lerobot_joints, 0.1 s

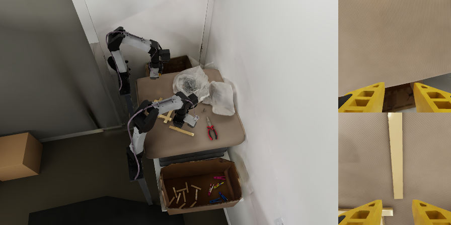R joints 27 109 85 -68 0 62, 309 -151 85, -2 0 -100, -57 -82 1, 31. L joints -6 85 56 -61 1 100, 238 288 71, -2 0 -100, -96 27 2, 32. Camera 107 -809 1262, 11 53 -84, 98 -21 0
{"right_j1.pos": 26.7, "right_j2.pos": 108.7, "right_j3.pos": 84.9, "right_j4.pos": -67.7, "right_j5.pos": -0.2, "right_j6.pos": 62.0, "right_grip.pos": 33, "left_j1.pos": -5.6, "left_j2.pos": 85.5, "left_j3.pos": 55.7, "left_j4.pos": -61.3, "left_j5.pos": 0.6, "left_j6.pos": 100.3, "left_grip.pos": 34}

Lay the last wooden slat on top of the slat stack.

{"right_j1.pos": 24.4, "right_j2.pos": 109.5, "right_j3.pos": 86.2, "right_j4.pos": -66.4, "right_j5.pos": 0.1, "right_j6.pos": 57.6, "right_grip.pos": 33, "left_j1.pos": -5.6, "left_j2.pos": 85.5, "left_j3.pos": 55.7, "left_j4.pos": -61.3, "left_j5.pos": 0.6, "left_j6.pos": 100.3, "left_grip.pos": 34}
